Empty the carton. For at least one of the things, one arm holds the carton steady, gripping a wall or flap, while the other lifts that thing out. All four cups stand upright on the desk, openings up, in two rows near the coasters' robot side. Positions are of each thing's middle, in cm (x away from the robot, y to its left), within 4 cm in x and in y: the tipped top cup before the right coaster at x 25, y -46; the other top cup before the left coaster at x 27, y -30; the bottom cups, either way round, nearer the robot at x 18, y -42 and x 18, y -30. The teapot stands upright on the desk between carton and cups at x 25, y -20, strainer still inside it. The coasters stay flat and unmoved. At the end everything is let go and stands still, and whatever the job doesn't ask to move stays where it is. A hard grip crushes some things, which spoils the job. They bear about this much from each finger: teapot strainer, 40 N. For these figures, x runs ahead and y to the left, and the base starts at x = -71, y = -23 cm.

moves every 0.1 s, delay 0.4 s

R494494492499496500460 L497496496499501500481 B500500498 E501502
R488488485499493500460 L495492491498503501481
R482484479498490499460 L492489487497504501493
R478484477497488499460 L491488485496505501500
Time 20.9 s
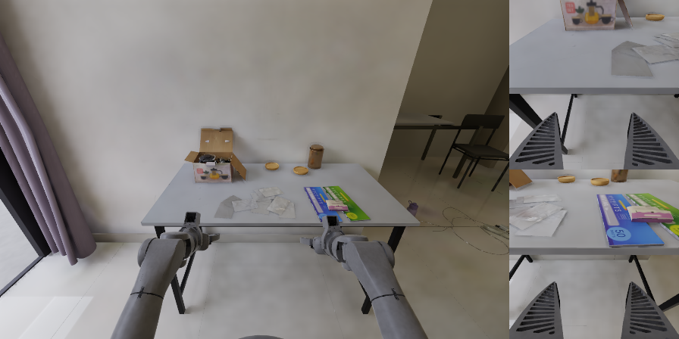C527 R562662409500566575600500499119e552602262 L444658410498564577600502501119e433601263 E500527

R481485480498489499467 L490488487496504501500
R478482479497487499492 L488483484495506502500
R472478477496484499500 L488476480494509503500
R472474481497482498500 L486472480493510504500
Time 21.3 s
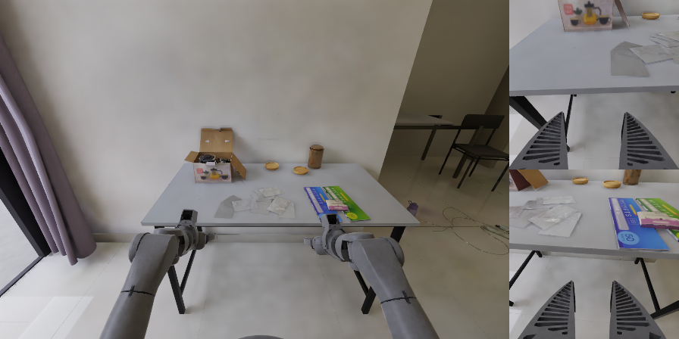C527 R555656402491568573599500513040e557602259 L442654406501567574600504495098e428600263 E500527

R473474485498482498500 L488472482493510504500
R474475489497483498500 L490472484493509504500
R474475491497483498500 L486470481491510506500e417417520
R474473494498482498500 L483465477489512507500e424407524
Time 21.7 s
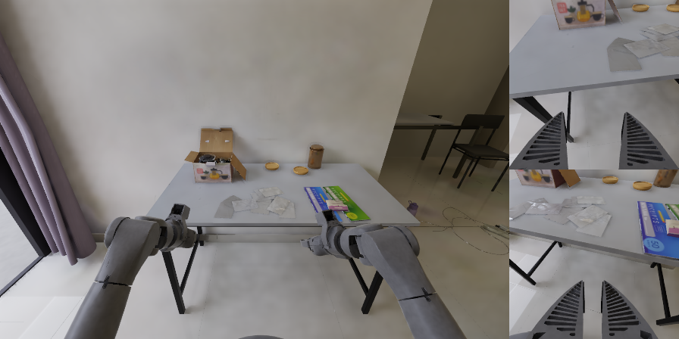C527 R543648393476571566594500534030e567602261 L437646398507573568598506484098e416594265 E500527

R475474495498482498500 L479460475488512507500e433400526
R477474496498483498500 L476457477488512508500e445397526
R477474497498484498500e527469539 L474456481489511508500e460401524
R475473497497484498500e524465539 L473455490492509508500e475412521
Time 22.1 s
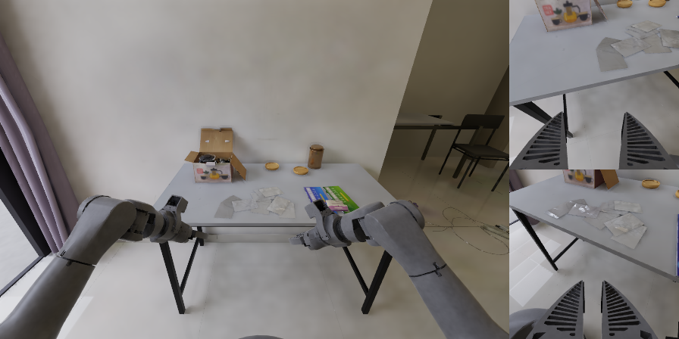C527 R529638387460574554582501558030e579597270 L440640394514577562596505471098e398577270 E500527

R480471502499484497500 L478455502496507506500
R477468502499483499500 L492460502496508503500
R475469500499483499500 L496463499495509503500
R474468501499483499500 L496460502496509503500
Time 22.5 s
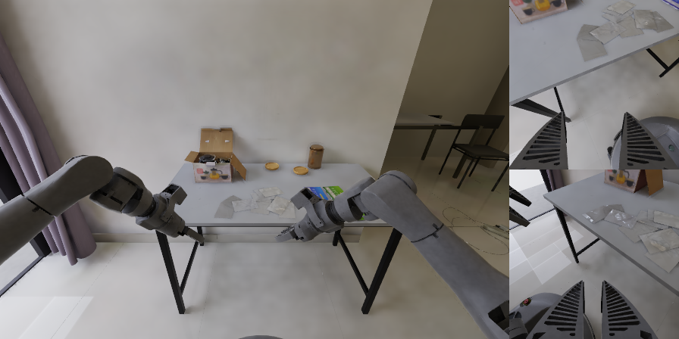C527 R517631382450578538564504576030e589586284 L437629383517588544589506454098e384548279 E500527

R472468500499483499500 L495456506497508503500
R473467502499483499500 L498457505497508503500
R471468500499483500500 L499456506498509503500
R477472502500487500500 L502464506499507502500
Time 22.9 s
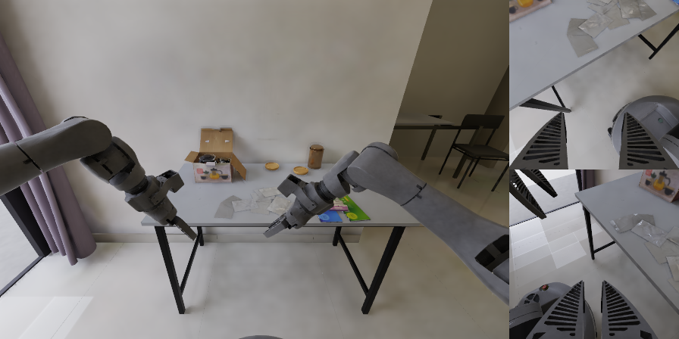C527 R505621378443580519542508590030e592573298 L437620378519593531581503441098e383526286 E500527

R483480502500491500500e493472518 L503473506500504501500
R488486501500493500500e496476514 L501486502500503501500
R492485505501495500500 L500490501500502501500
R492489501500495500500 L500494500499502501500e505484502
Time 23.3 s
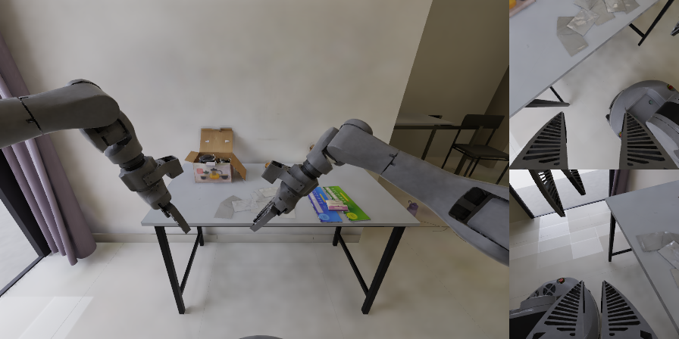C527 R494612376441581503521511597030e588560309 L436608377519596522573501432098e386510290 E500527

R494494500500497500500 L500496500e506483502
R496496501501498500500 L504488506
R496497499500497499500e501487505 L503491503501501500500
R496497499e501484506 L502496499499502500500
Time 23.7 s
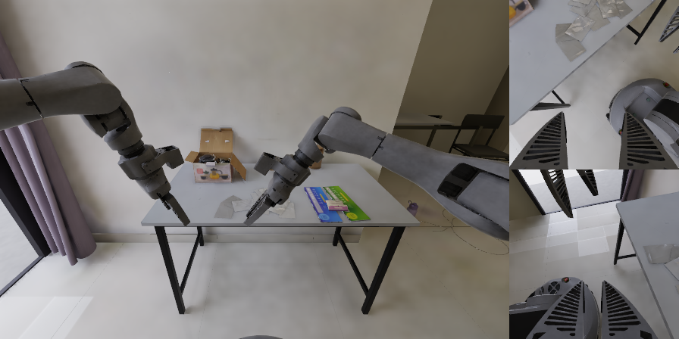C527 R490607375442581497512512598030e586553313 L435606375517597519571501430098e388505291 E500527

R496491504501498500500 L501497499e505487502
R496494502 L500497501e506486502
R496497499500498500500 L503489506501501500500
R498498499 L502493503
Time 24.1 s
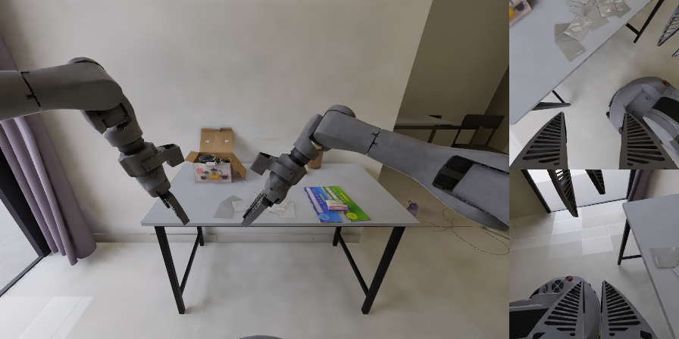C527 R489607374442582495509513599030e585550315 L437603376518597519570501429098e389500292 E500527

Re501494501 L501498501
Re502494501
R500498502
hold
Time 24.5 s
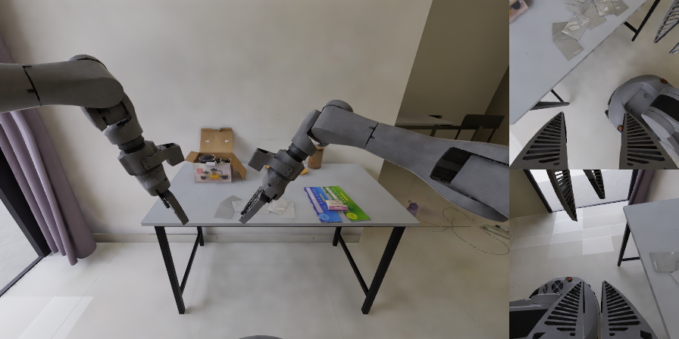C527 R487605375442581494507512599030e584548316 L437602376518597518569500428098e391497292 E500527

hold
hold
B505501500
B510502500
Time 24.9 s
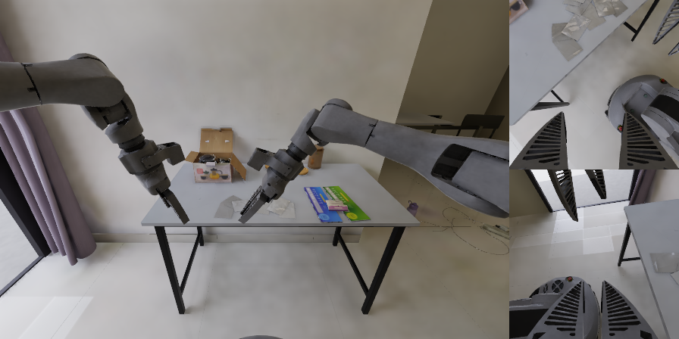C527 R487605375442582494507512599030e585547317 L437602376518597518569500428098e391497293 E500527

B514503500
B518504500
B521505500
B522506500
B522506500
B522506500
B522506500
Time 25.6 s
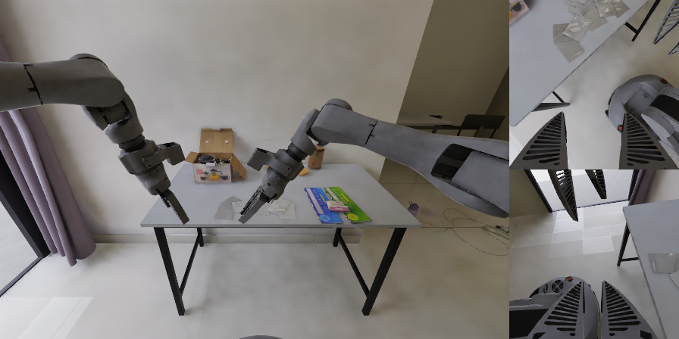C527 R490608376442582494507512599030e587549318 L439605378518597518569500428098e393499294 E500527

B522506500
B522507500
B522507500
B522507500
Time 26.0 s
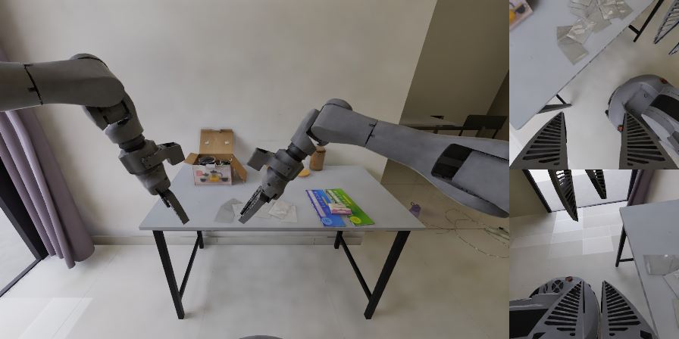C527 R489606376442582494507512599030e587548318 L439603378518597518569500428098e393498294 E500527

B522506500
B522506500
B522506500
B522506500
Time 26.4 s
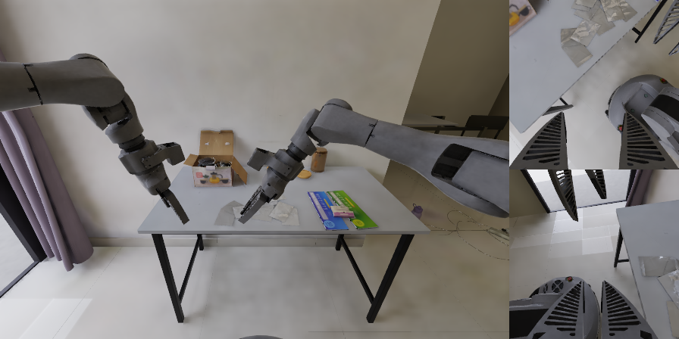C527 R490606376442582494507512599030e587547317 L439603378518597518569500428098e393497294 E500527

B522506500
B522507500
B522507500
B522507500
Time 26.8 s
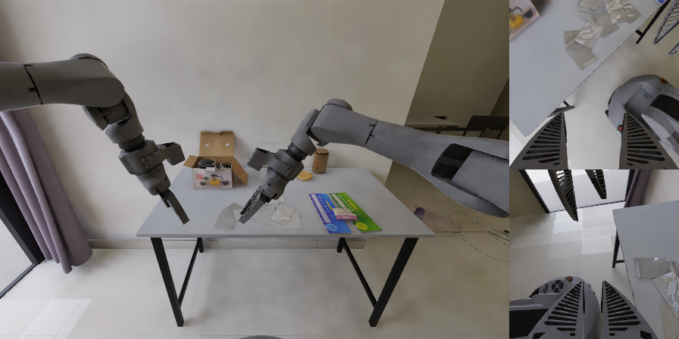C527 R490608377442582494507512599030e587549319 L439605379518597518569500428098e393500295 E500527

B523506500
B523506500
B523506500
B522506500
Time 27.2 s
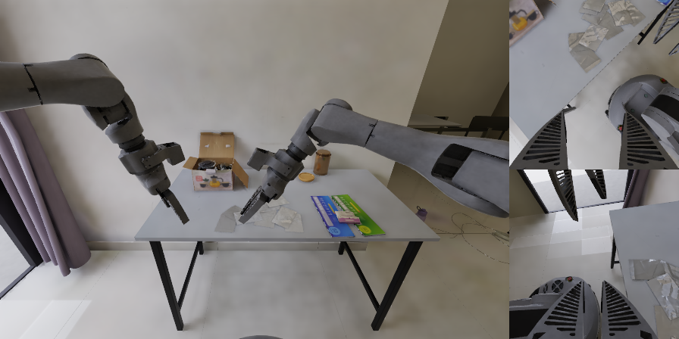C527 R490608376442582494507512599030e588549317 L440605378518597518569500428098e394500294 E500527

B522506500
B522506500
B522507500
B522507500
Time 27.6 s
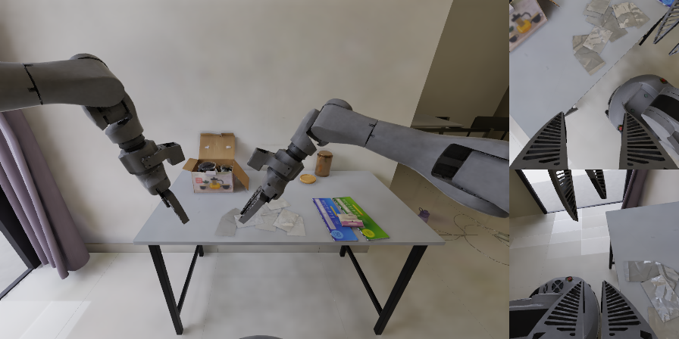C526 R491603382442582494508512599030e588544323 L441600384518597518569500427098e394494301 E500527

B522507500
B522506500
B522506500
B522506500
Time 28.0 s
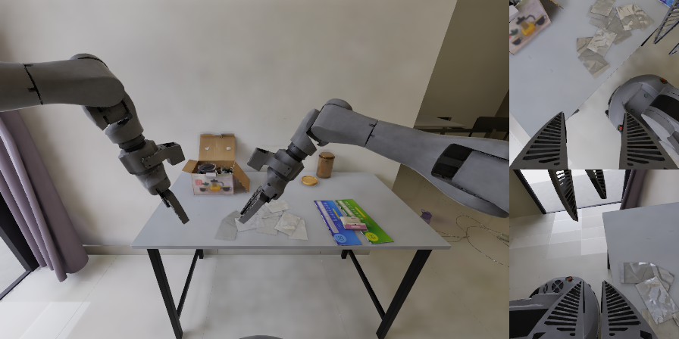C527 R488606380442582494506512599030e586548322 L438603381518597518570500428098e392498297 E500527

B522506500
B522507501
B522507501
B522507500
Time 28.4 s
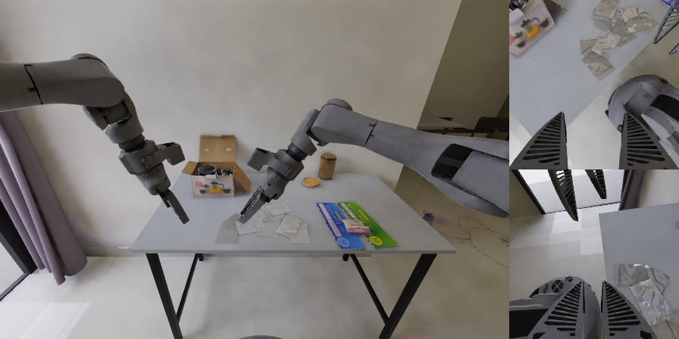C527 R489606376442582494508512599030e586547318 L438603378518597518569500427098e392498295 E500527

B522506500
B522506500
B522506500
B522506500
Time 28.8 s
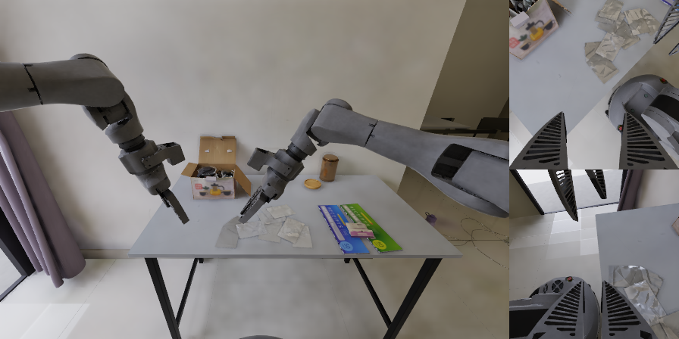C527 R492606377442582494507512599030e589548319 L441603379518597518569500428098e395498295 E500527

B523506500
B523506500
B523506500
B522507500
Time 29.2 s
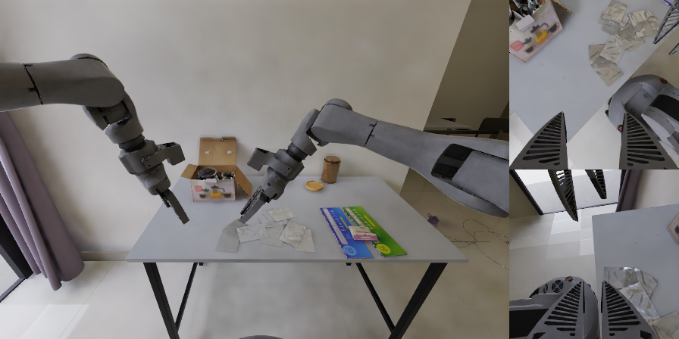C528 R490609373442582494507512599030e587551315 L440606375518597518569500428098e394501291 E500527

B522507500
B522507500
B522506500
B522506500
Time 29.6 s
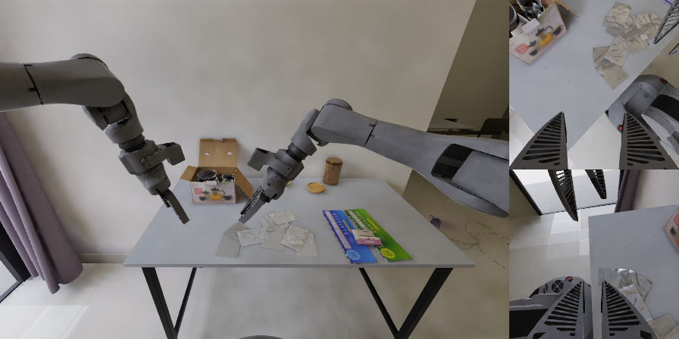C526 R491603378442582494507512599030e588544320 L440600380518597518569500428098e394494296 E500527

B522506500
B522506500
B522506500
B522507500
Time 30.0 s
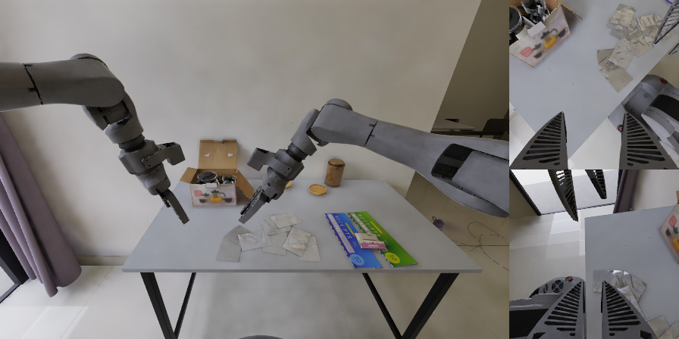C527 R491607376443582493506512599030e589548319 L440604377518597518570500429098e395498292 E500527

B522507500
B522507500
B522506500
B522506500
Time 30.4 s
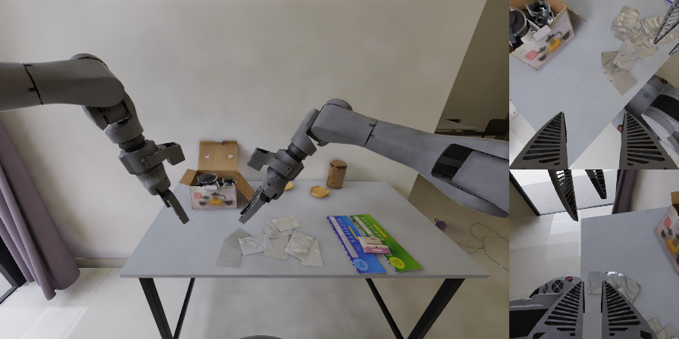C527 R489605378442582494506512599030e587546320 L439602379518597518570500428098e393497295 E500527

B522506500
B522506500
B522506500
B522507500
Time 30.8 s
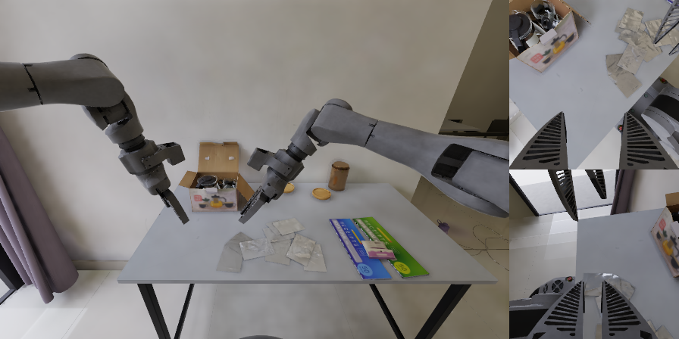C526 R492606378442582494507512599030e589547320 L441603379518597518569500428098e396497295 E500527

B522507500
B522507500
B523506500
B523506501
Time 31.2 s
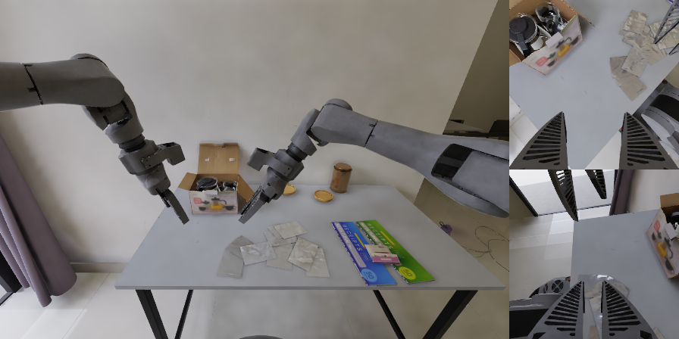C527 R490606378442582493506512599030e588547320 L439603379518597518570500428098e394497295 E500527

B523506500
B522506500
B522506500
B522506500
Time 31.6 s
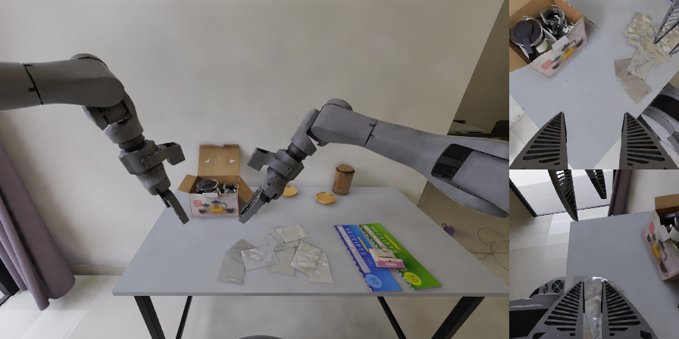C527 R490607377442582494507512599030e588548320 L439604379518597518569500428098e394498295 E500527

B522507500
B522507500
B522507500
B522506500
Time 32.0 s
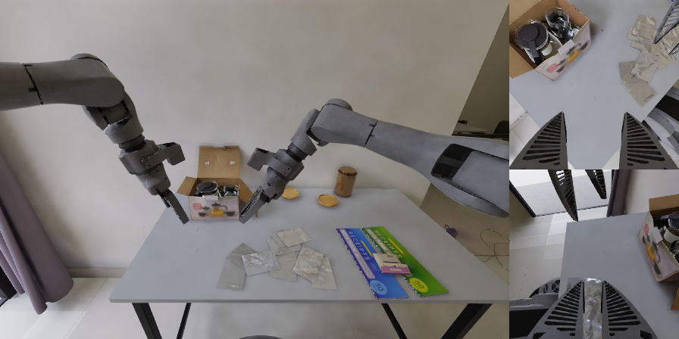C527 R490608374442582494507512599030e587550316 L439605376518597518569500428098e393500292 E500527

B522506500
B522506500
B522506500
B522506500
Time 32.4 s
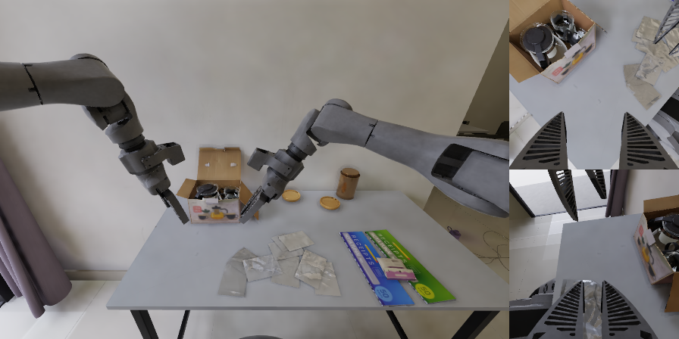C527 R489608374442582494507512599030e586549316 L438605376518597518569500428098e393499292 E500527

B522507500
B522507500
B522507500
B522506500
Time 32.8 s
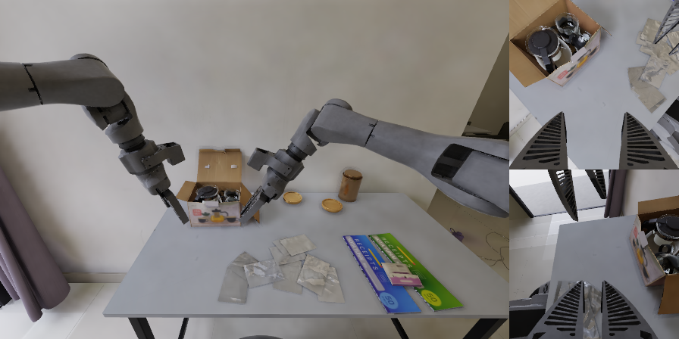C527 R491606378443582493505512599030e589548322 L440603379518597518570500429098e396498294 E500527

B522506500
B522506500
B522506500
B523506500
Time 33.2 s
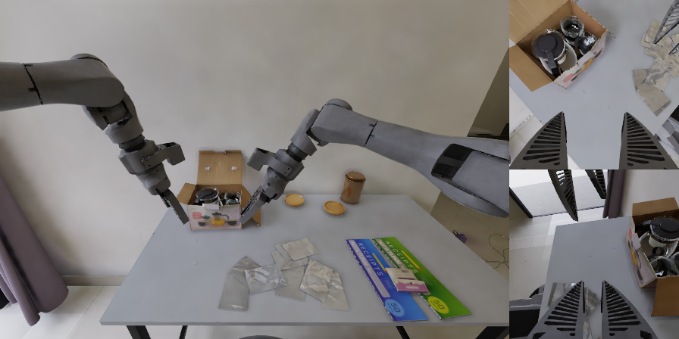C527 R488606380442582494507512599030e585547322 L437603382518597518569500428098e391497298 E500527

B523506500
B523507501
B522507501
B522507500
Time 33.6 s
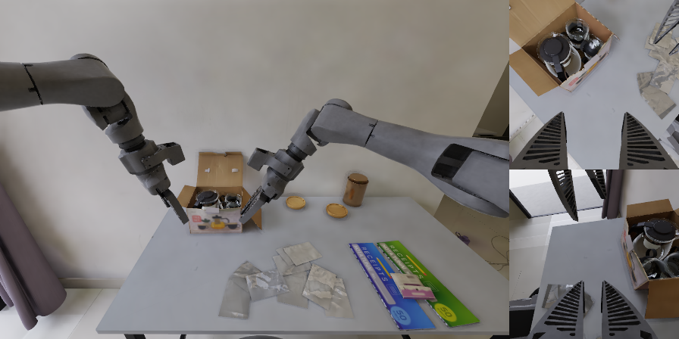C526 R488603376442582494507512599030e585545318 L437600378518597518569500427098e391495295 E500527

B522506500
B522506500
B522506500
B522506500
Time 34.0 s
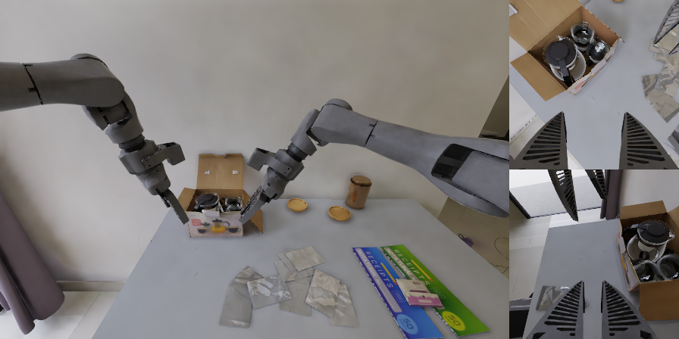C527 R493611374442582494507512599030e591552316 L443608375518597518569501428098e397502291 E500527

B522506500
B522507500
B522507500
B522507500
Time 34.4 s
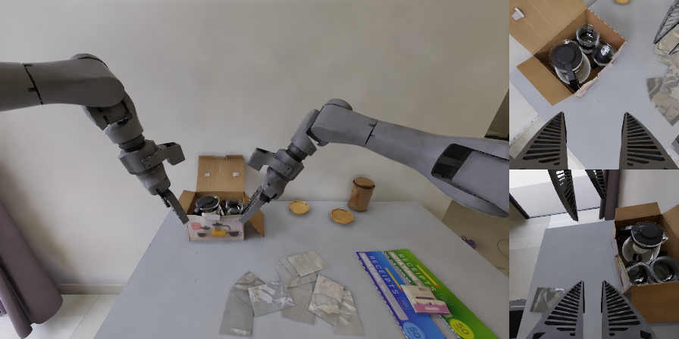C527 R489606377442582494506512599030e587548320 L439603379518597518570501428098e393498294 E500527

B522506500
B522506500
B522506500
B522506500
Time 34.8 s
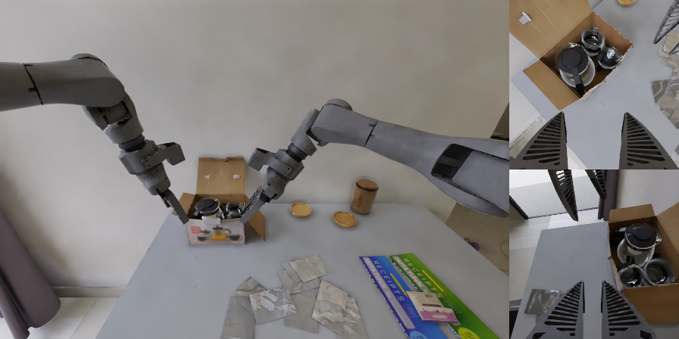C527 R490607374442582494507512599030e587549317 L439604376518597518569501428098e393499292 E500527

B522506500
B522507500
B522507500
B522507500
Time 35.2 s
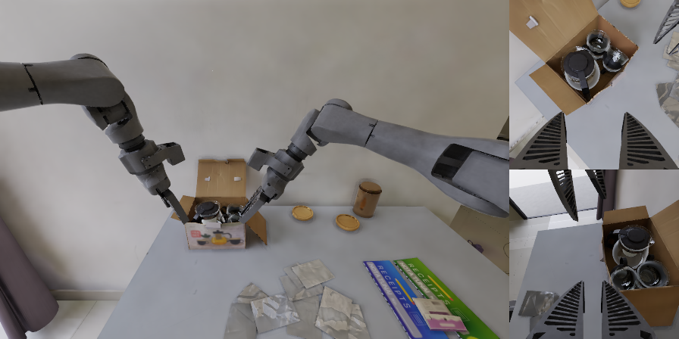C526 R490605378442582494507512599030e587546320 L440602380518597518569501428098e393497296 E500527

B523506500
B523506500
B523506500
B522506500
